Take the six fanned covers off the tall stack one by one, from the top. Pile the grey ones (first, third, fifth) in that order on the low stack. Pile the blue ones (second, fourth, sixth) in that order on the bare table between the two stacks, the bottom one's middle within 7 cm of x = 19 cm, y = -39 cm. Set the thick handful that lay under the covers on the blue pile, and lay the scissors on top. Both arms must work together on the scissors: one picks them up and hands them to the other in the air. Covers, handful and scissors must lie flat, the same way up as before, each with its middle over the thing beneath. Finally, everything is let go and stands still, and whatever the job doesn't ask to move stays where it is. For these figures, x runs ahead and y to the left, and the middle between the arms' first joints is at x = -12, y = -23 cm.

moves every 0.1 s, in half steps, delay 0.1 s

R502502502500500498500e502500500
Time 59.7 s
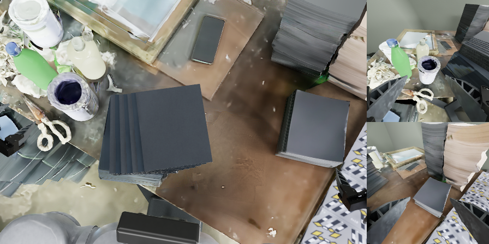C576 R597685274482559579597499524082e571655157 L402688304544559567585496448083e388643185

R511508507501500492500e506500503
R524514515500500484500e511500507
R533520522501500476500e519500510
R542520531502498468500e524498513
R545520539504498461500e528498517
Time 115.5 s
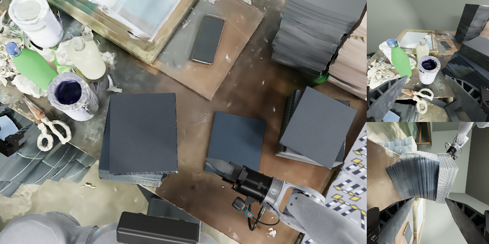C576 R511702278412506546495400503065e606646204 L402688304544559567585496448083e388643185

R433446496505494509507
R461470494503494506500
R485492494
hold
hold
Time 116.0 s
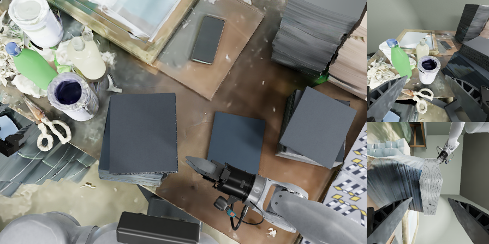C576 R500693278410500543500400500074e608645213 L402688304544559567585496448083e388643185

hold
R492500503
R483500508
R477500507
R476500503
R476498505
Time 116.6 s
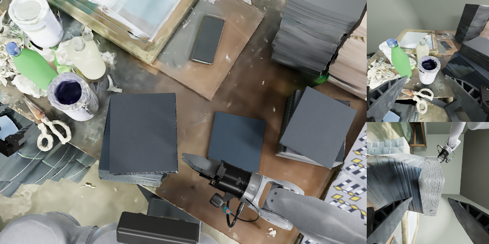C576 R498693280410500544500400500074e608644219 L402688304544559567585496448083e388643185

R476498505
R474498505
R476500505
R476500505
R477500507
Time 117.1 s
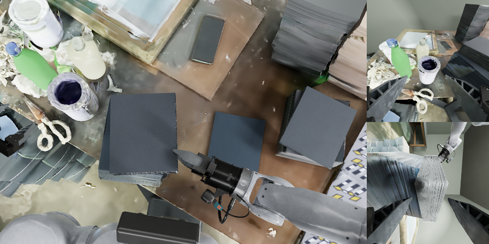C576 R492693282410500544500400500074e607644229 L402688304544559567585496448083e388643185

R484500502500500500460
R494502499500500500460
R498500498500500500460
R500502498500498500460
R500502498500498500460
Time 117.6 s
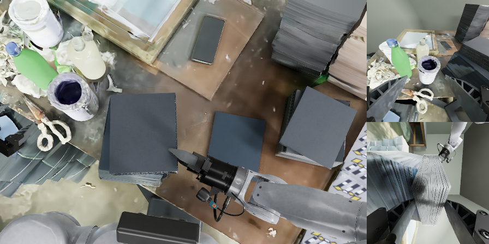C576 R490693283410500544500400500048e606644233 L402688304544559567585496448083e388643185

R500502498500500500460
R510482501
R521462506
R550446518500500498490
R574434528
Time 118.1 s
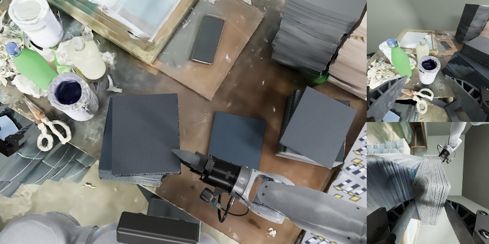C576 R493691282409503541498400503048e607644225 L402688304544559567585496448083e388643185

R587426538506506501490
R589426540506506499490
R579436535506506499490
R564444529506506501490
R534466516
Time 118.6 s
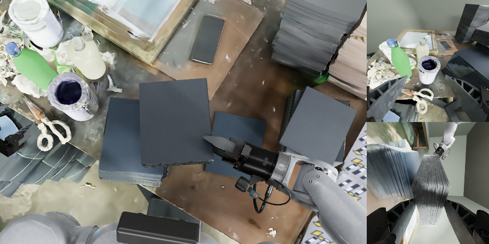C576 R511678288409506541494400503048e604649196 L402688304544559567585496448083e388643185

R513480511
R500488504
R500488502
R500488502
R500488502
R500490502
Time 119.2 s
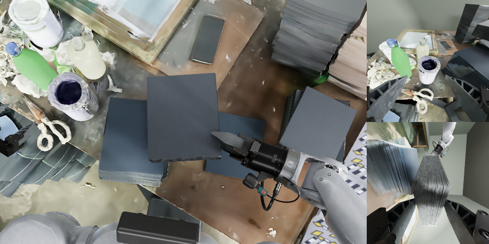C576 R514676289409506542495400502048e603650194 L402688304544559567585496448083e388643185

R500494500
R500496500
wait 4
R506504503e500500500
R525520511504506498490e497506492
R553546522505514491490e492512483
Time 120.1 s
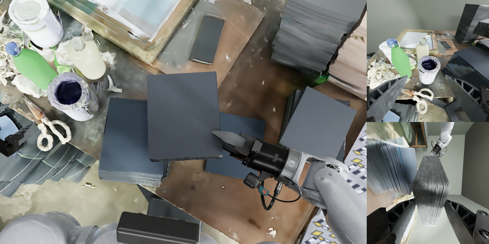C576 R515675290410504542496400501048e603651193 L402688304544559567585496448083e388643185

R578566527505520489490e487520473
R593584521505520487490e482526470
R600600511502520486490e478530466
R598612497500520486490e476534465
R588618482498516486490e474536467
